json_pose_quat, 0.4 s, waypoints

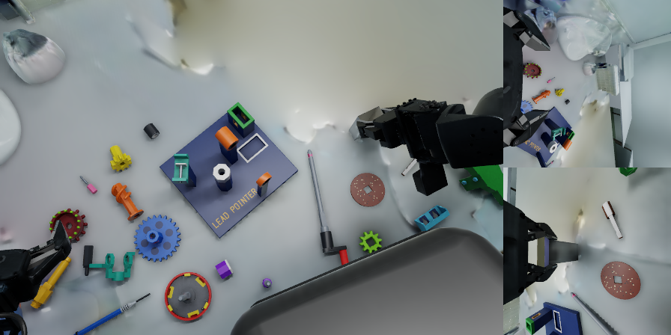R 363 -312 87, 49 4 -87, -9 100 0, 52. L 355 332 284, 79 -21 -58, -27 -96 -1, 107. Camera 164 42 907, 23 -9 -97, -36 -93 0
{"right": {"position": [0.363, -0.312, 0.087], "rotation": [0.254, -0.045, 0.966, 0.011], "gripper": 0.052}, "left": {"position": [0.355, 0.332, 0.284], "rotation": [0.056, 0.881, -0.122, 0.453], "gripper": 0.107}}

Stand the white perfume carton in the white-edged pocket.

{"right": {"position": [0.362, -0.311, 0.096], "gripper": 0.048}}
